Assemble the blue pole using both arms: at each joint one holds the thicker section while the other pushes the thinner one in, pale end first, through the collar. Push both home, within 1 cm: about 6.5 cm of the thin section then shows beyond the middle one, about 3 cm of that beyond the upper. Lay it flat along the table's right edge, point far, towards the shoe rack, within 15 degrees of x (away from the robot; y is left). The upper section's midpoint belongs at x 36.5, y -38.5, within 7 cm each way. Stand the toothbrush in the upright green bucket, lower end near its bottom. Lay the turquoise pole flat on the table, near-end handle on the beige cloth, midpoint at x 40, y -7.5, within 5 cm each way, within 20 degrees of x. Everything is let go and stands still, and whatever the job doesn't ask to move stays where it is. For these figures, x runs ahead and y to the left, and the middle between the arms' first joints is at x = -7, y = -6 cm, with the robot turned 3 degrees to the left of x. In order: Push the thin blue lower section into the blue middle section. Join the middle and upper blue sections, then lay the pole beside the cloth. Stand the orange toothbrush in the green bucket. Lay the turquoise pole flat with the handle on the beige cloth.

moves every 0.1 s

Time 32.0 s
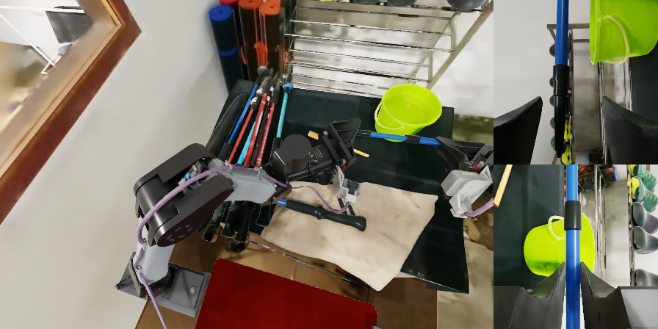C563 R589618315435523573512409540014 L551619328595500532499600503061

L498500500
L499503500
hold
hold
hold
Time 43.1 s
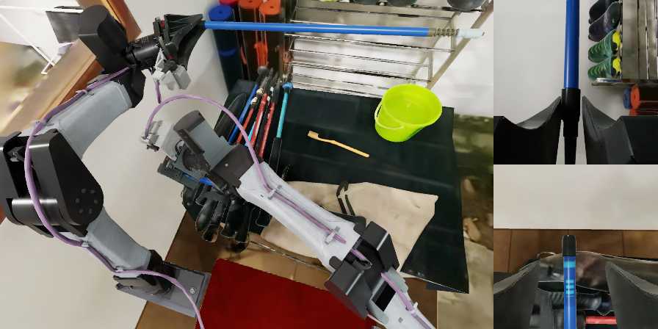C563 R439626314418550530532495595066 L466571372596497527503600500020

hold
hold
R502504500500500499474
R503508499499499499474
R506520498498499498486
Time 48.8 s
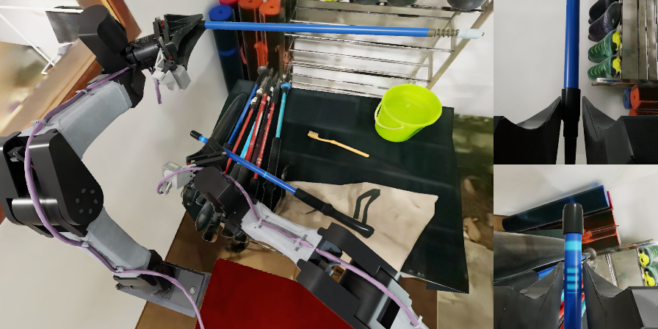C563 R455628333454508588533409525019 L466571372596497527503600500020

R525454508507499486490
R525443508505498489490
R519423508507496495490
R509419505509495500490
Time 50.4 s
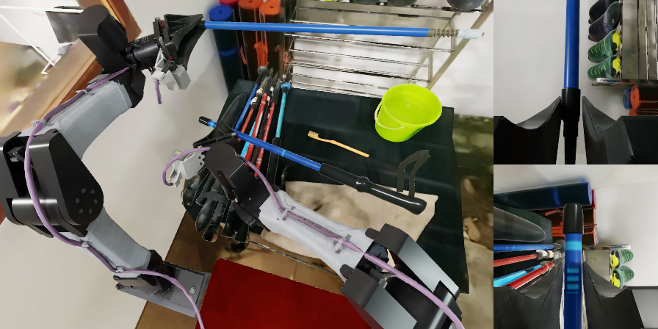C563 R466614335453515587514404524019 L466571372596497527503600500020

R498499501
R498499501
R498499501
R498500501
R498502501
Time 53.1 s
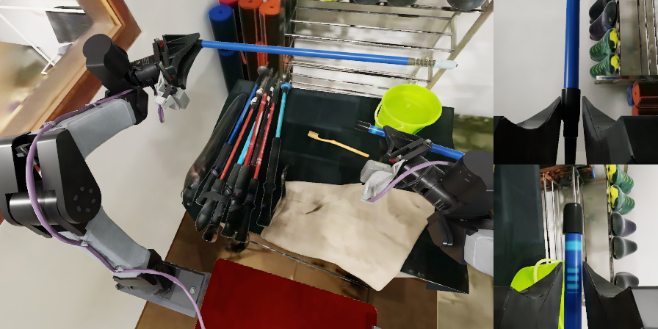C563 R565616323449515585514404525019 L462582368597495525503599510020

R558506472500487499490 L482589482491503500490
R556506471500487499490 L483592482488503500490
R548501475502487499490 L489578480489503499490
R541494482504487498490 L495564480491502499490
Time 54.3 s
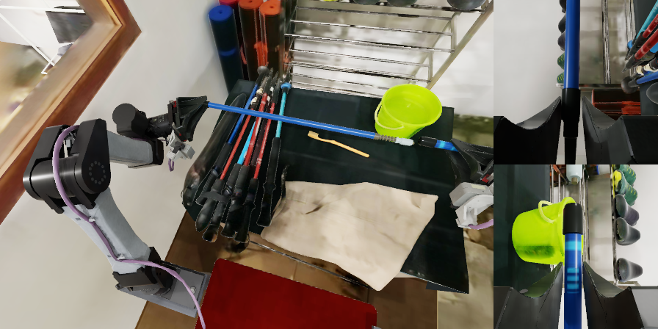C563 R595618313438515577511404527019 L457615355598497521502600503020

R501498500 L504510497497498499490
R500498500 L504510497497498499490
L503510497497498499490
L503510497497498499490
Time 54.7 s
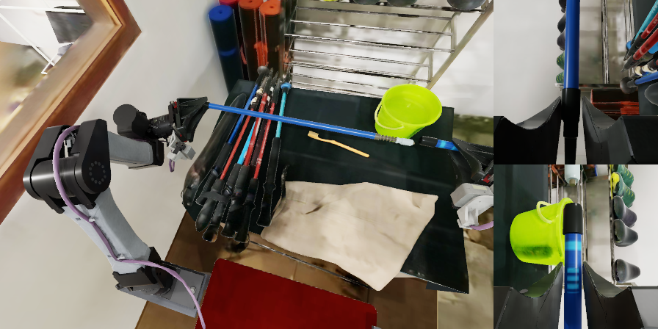C563 R595618313438514577510404526019 L458616355598497522503600502020

L503508498498498499490
L502506500
L500505501
L500503500
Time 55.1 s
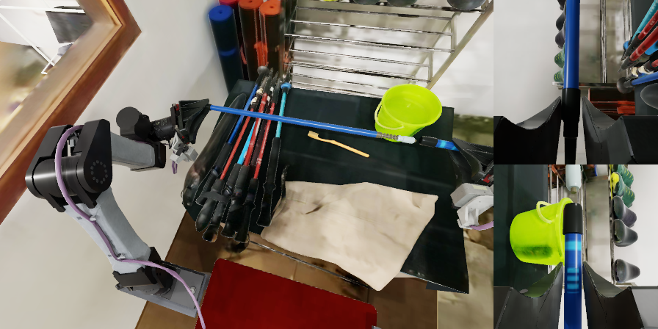C563 R595618313438514577510404526019 L458617355597497523503600501020

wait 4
R498499500
R496498500500500499490
R496498500
R497498500
R498498500
R498498500
R498498500
R499498500
R499498500
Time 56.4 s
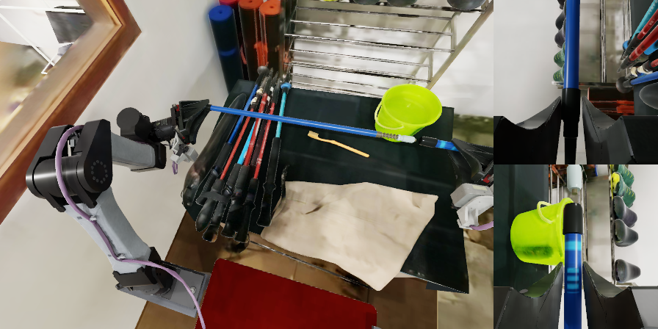C563 R595618313438515577510404527019 L458618355597497524503600501020

R499497500
R499497500
R499497500
R498498500
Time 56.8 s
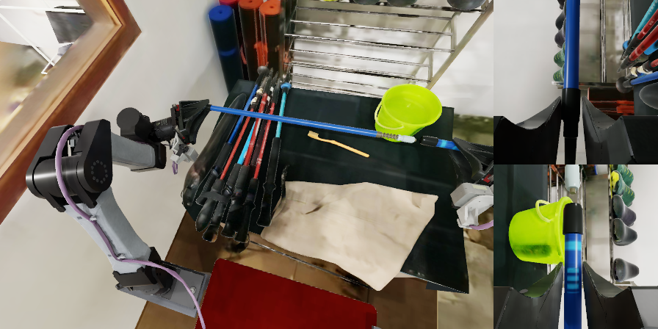C563 R595617313438515577510404526019 L458618355597497524503600501020

hold
hold
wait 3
R496501500500499501490
R492501501500498501490
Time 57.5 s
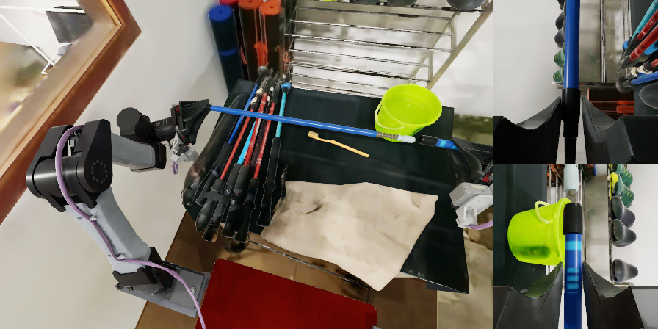C563 R594617313438515577509404525019 L458618355597497524503600501020

R489501501499497501490
R489502500499497501490
R489502500499497501490
R489501501499497501490
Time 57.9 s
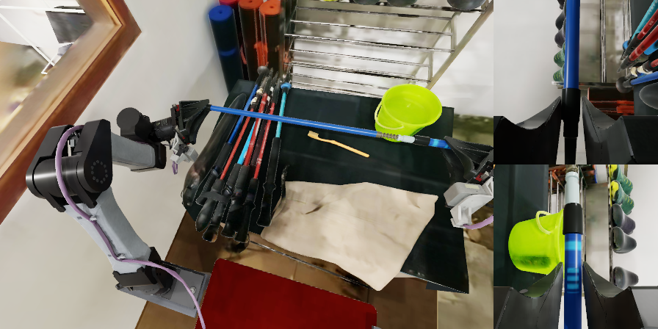C563 R591617314436515575508404526019 L458618355597497524503600501020

R489501501499497501490
R489501501500497501490
R493501500
R496501500
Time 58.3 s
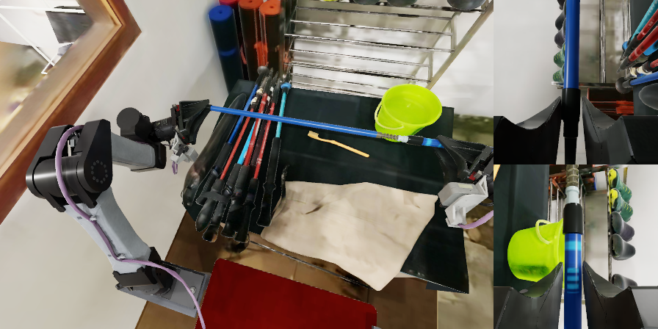C563 R588617314433515573507404526019 L458618354597497523503600501020

R498502499
R499503499
R499502499
R499502499
R499502499
R499503499
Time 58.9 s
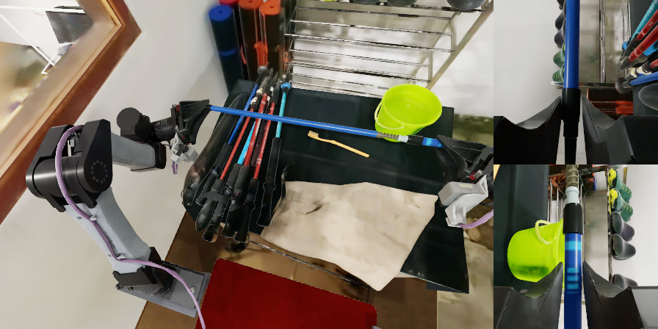C563 R588616315433514573508404526019 L458618354597497523503600500020

R499503499
R499503498
R499504498
R499503498
R499503499
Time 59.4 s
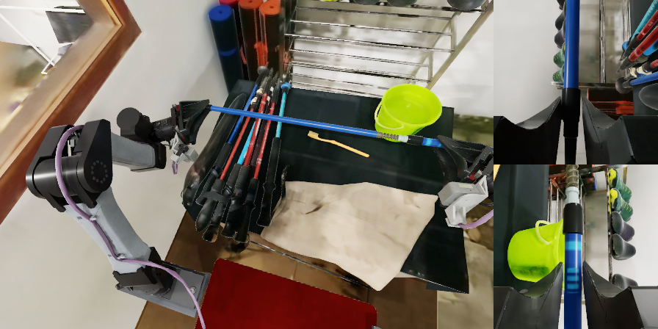C563 R588617314433514573508404526019 L458618354597497523503600501020

R499502499
R499502499
R499502499 L502500500
L504500499
L510500498
L516499496
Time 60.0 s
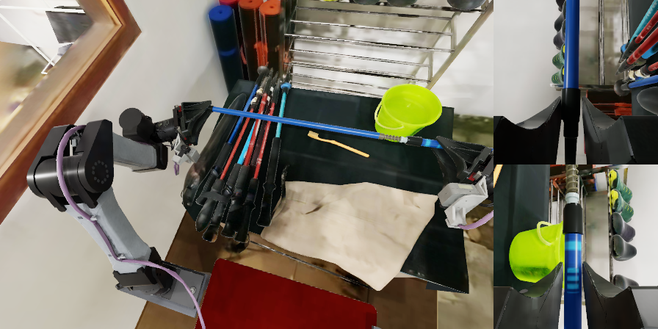C563 R587617314433514573508404526019 L460619354597497523503600499020

L528496492
R500501500501500499490 L536491490504499500490
R500501500502499499490 L549487486507499500490
R497500500504498499490 L560488483507499499490
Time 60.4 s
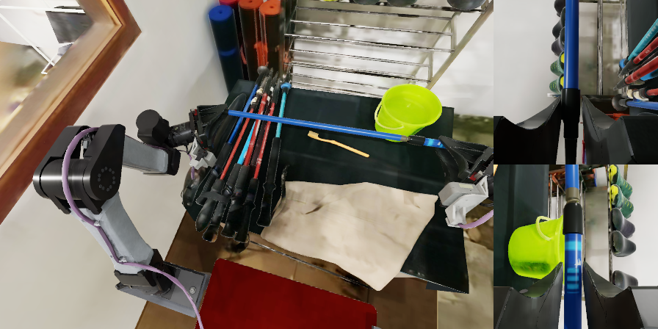C563 R589617314435515574508404526019 L470619351597497523503600499020

R495501499505497499490 L566490481506499499490
R492501498504496500490 L567490480506499499490
R492501498503496501490 L565488481507498499490
R493500498503496501490 L563488483507497499490
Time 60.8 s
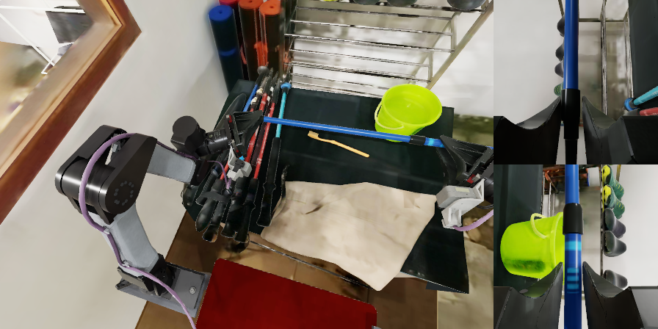C563 R589617315435512575504402519019 L497619342598496520504600504020

R493500498503497501490 L562489485506496498490
R494500499504497501490 L562489487506496498490
R495499499504498501490 L564489490506496498490
R497501500502499501490 L565493493506495498490
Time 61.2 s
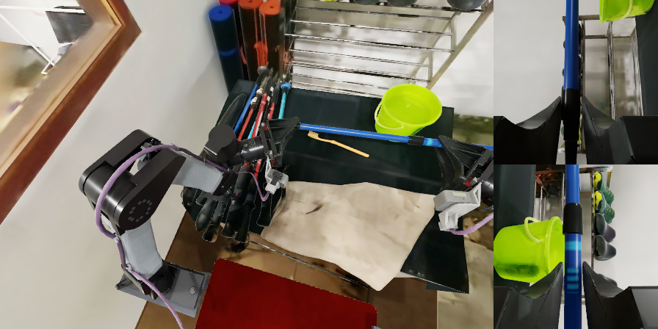C563 R588616314434507574503401512019 L519617333598494519504599509020

R498503500501499501490 L565495493505495498490
R499502501503500500490 L565495493505495498490
L565495493505495498490
R499501500501500501490 L565495492505495498490
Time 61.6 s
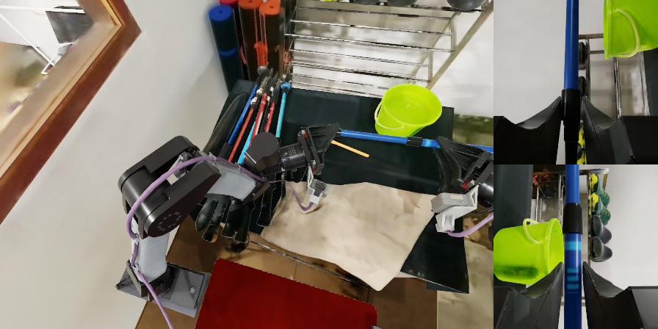C563 R587617314433505574502400509019 L542617326598492518505599514020

L564495492505495498490
L564494491505495498490
L556495493504495498490
R501499502 L549495495503496498490
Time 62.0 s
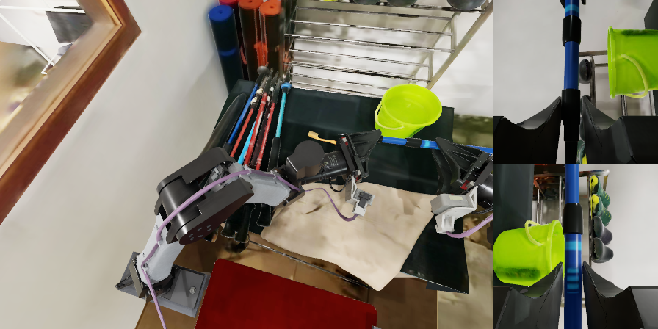C563 R587617314432505574503401510019 L563617320598492519505598518020

R502498502 L537495498502496498490
R502498502 L529495500502497498490
R502498502 L519495502501497498490
R502498502 L514495503501498498490
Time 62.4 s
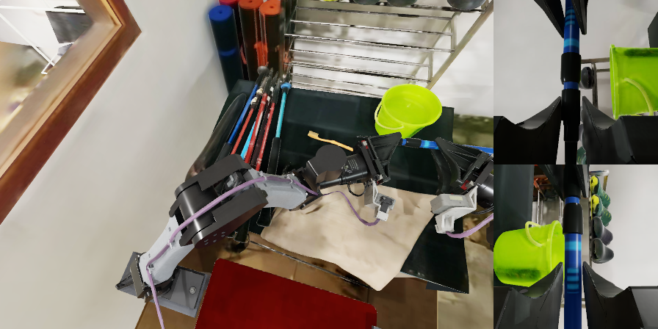C563 R587617314432505573504401510019 L571617318598491520505598519020

R502498502 L510495504
R502498502 L507495505
R502498502 L505496505
R502498501 L505495505
R502498501 L505496505
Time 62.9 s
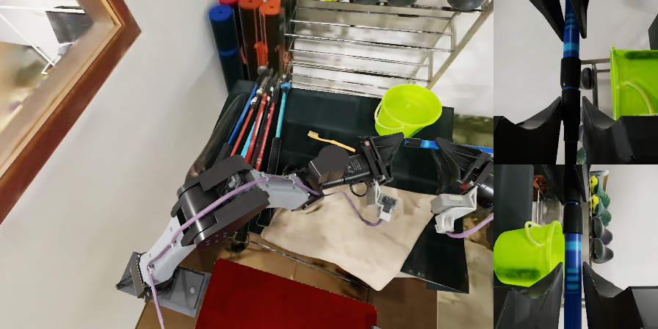C563 R587617314432505573503401510019 L572617318597491520505598520020

R502498501 L505495505
R502498501 L503496505
R501498501 L502495503
L501496503
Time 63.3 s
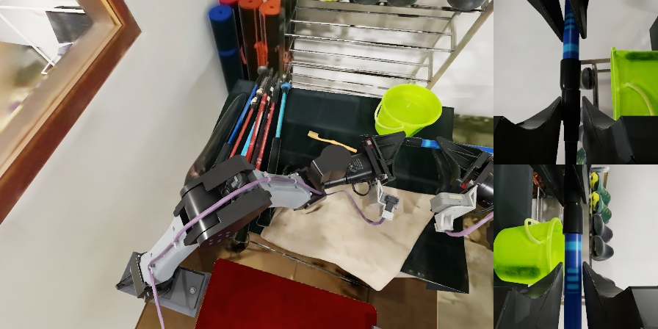C563 R587617314434505575503401510019 L573617319597491521505598520020

L500496502
L500496501
L500497501
L500497501
L499497501
L500498500
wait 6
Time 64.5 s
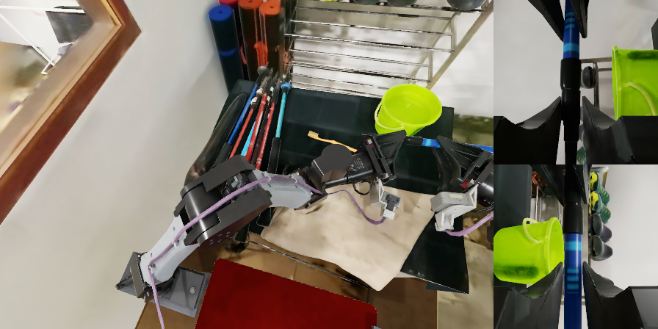C563 R588617315434505575503400509019 L574617319597490522506598520020

R501500499 L500499500500500500531
R503500498 L499498500500500500531
R508500497 L499499500500500500525
R515499498502501499490 L499504498
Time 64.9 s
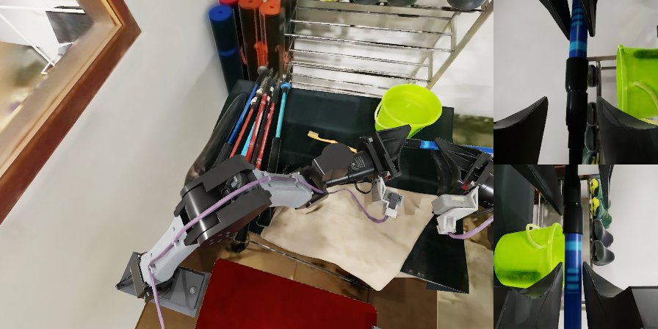C563 R586617314431505572504401510019 L574615320597488523507598520049

R523495502503506499490 L496505496
R527492506504510499490 L493506494
R529486515505518502490 L484509489
R533482522504527505490 L476513485499501503500
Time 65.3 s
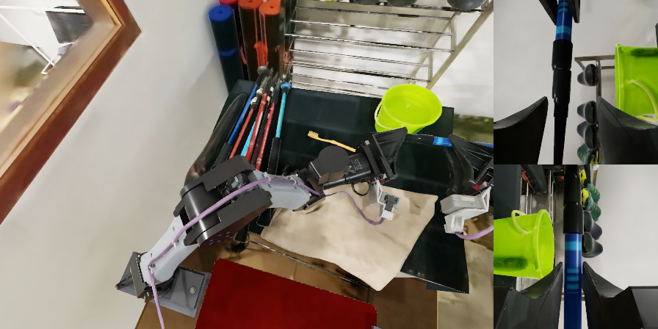C563 R591614313434501575502400503019 L572616319597488523508598521049

R537480530503537510490 L469508483496498502500
R541476535503544513490 L464502482493496502500
R541473537505547513490 L462496487487491501492
R545468537508550512490 L462491492482487501492
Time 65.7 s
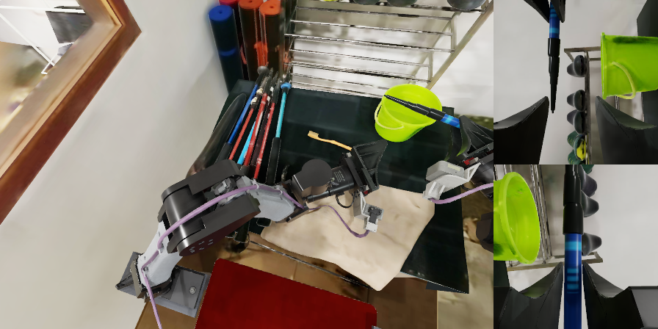C563 R598608325464494593512401498019 L561619314596493528503599512045

R546465537511552509490 L461488500476481500495
R546471536512553509490 L459489505472477500500
R544485535511554508490 L457490508469474500500
R542495532509554508490 L455491509468472499500
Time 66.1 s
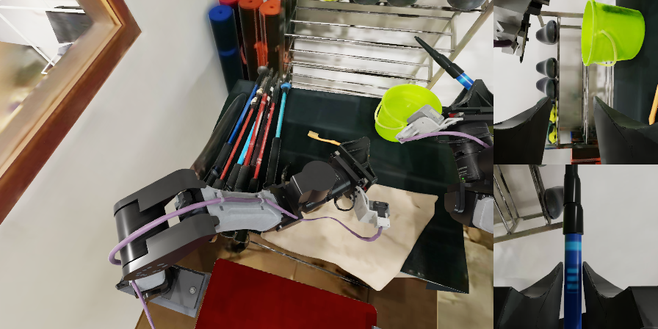C563 R603598340506480598514403480019 L551616314587510549497599484043

R540498528509554507490 L454490509468471498500
R539496525509554506490 L454490508469471497500
R536499520509552506490 L457485510470471494500
R532504515507549506490 L462477511472471490500
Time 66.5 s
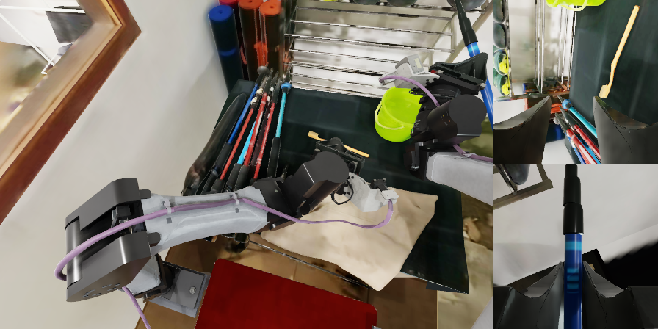C563 R610594354548469582505408462019 L536618316567537564498587451043

R526515506504541505490 L464477515474470485500
R521523500502534505490 L465483518475470483500
R515529494500523506490 L463494526477469480500
R510531492499514507490 L462500530478468477500
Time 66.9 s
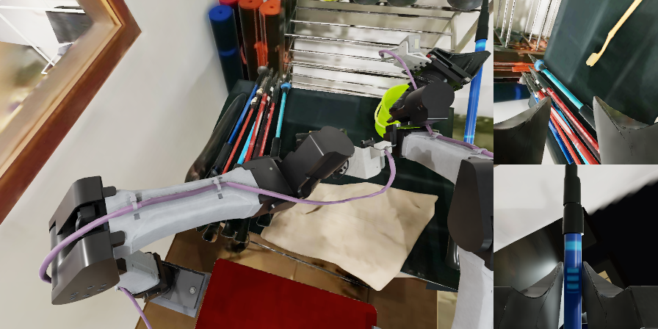C563 R615597357569466564497411455019 L527616320552548570520573435043

R508526492500505513490 L463504531479469476500
R507521494502498520490 L464505531479469476500
R509517494506491530490 L466507530480470476500
R511504489513488538490 L468510529479470475500
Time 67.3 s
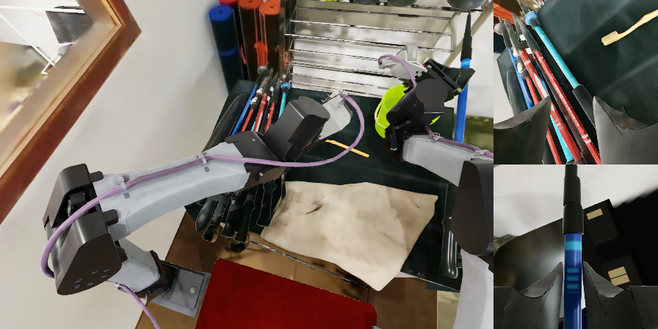C563 R616610358572487568516408465019 L513619332535555576561548437043

R512489489520487545490 L470516528478471476500
R516486491524487549490 L472520528478472476500
R518496494523487551490 L473524527477473477500
R517509497520486552490 L473526525476474478500
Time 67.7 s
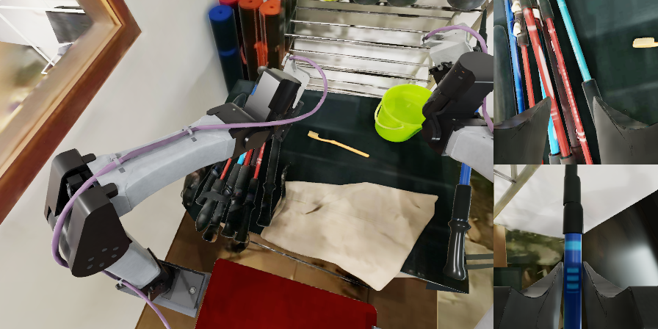C563 R622608356564508577559431459019 L501623343523565573587520455043

R514520499517486553490 L478523522479476479500
R512523500515485554490 L482520520482479480500
R508525502514487554490 L490517512485485485500
R505524505513488554490 L494514507488490489500
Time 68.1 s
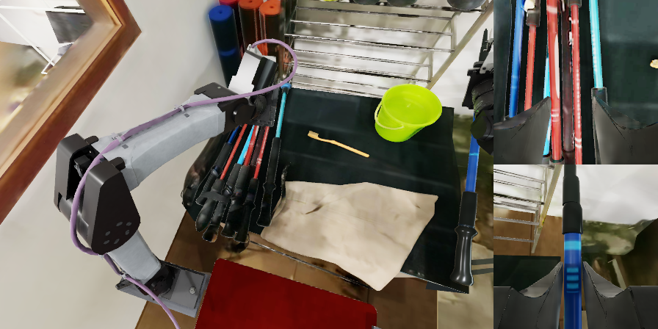C563 R629619354543530585589471465019 L494627350518572567597499475043

R501527510511491552490 L499511502492496493500
R499535514508492551490 L501509500495499496500
R496550514502493547490 L501509499496500498500
R495558511498495544490 L500509499496501499500
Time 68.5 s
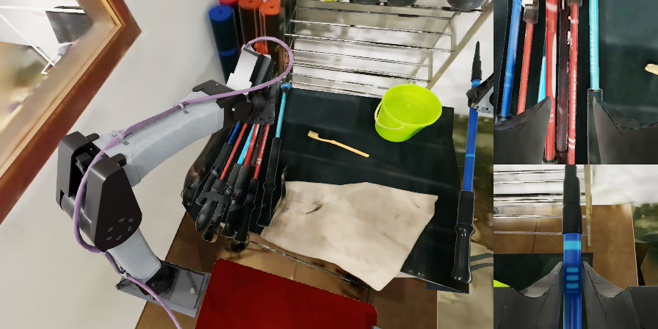C563 R632629357519539590595514474019 L494627350519573565598493479043

R495552509496498535490 L499509499496501500500
R496543507495500528490 L499509499497501500500
R498534505495502520490 L499508499
R500529504494504514490 L499505499
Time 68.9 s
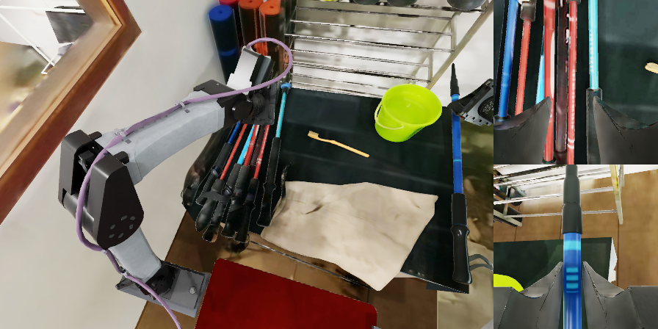C563 R630643359505547588591534477019 L494628350520574564597492478043

R503527502494505510490 L499504499
R505526502494506509490 L499503499
R505522501494506508490 L499502499
R505519500495506507490 L499502499
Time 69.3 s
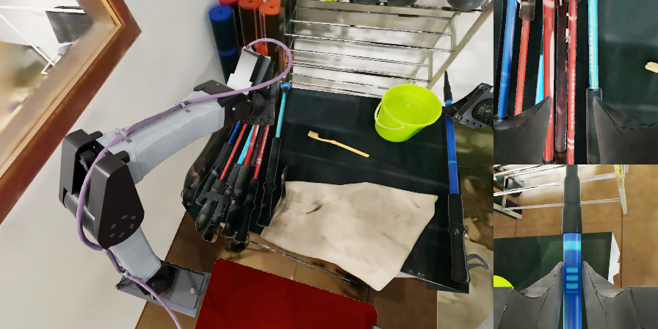C563 R630649360503552585590536475019 L494629350520575564597492478043

R505513499497506506490 L498502499
R505510500498506505490 L499502499
R504509499498506505490 L499502499
R504509499498506505490 L499501499
R504509499498506505490 L499502499
R505510499498506505490 L499502499
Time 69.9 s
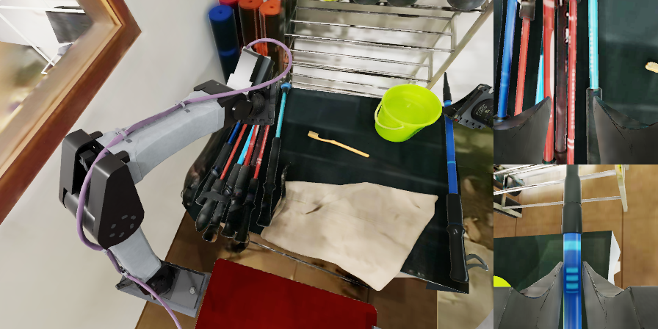C563 R629649360502553585589537474019 L494629350520575564597492478043

R505509499498506505490 L499502499
R505507499498505503490 L499501499
R505503499499504502490
R504500499 L499502499
